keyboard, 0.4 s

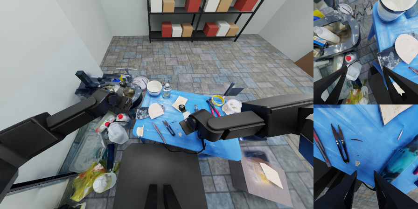R 167 490 134, 1 100 7, 90 -4 42, 40. L -195 469 286, 17 91 39, 92 0 -40, 86. Base. Camera 568, 0 87 50, 100 0 0

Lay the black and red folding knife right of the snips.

R> d54 s5 i3 e7 j1 z2
